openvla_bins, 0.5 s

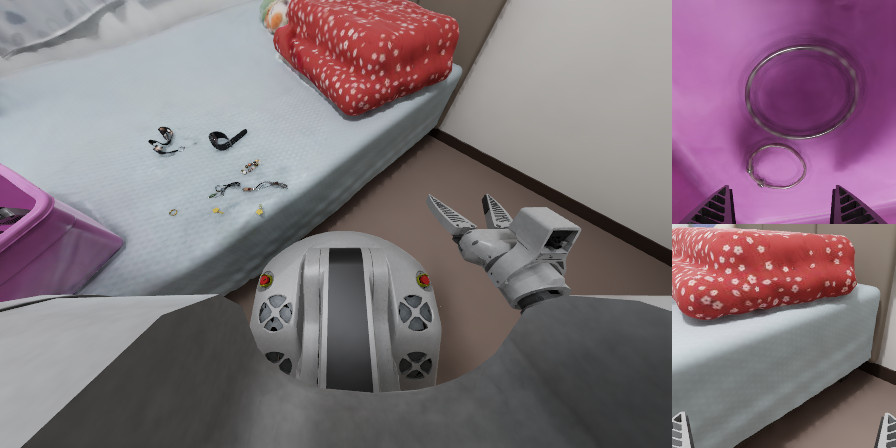R 283 -56 436, 0 -67 74, 100 -1 -1, 119. L -786 9 483, -40 5 91, -68 64 -34, 62. Base. Head 0 62. Camera 482, 0 -46 -89

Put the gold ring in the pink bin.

128 128 128 128 128 128 253 160 101 50 117 141 128 134 128 128 128 128 128
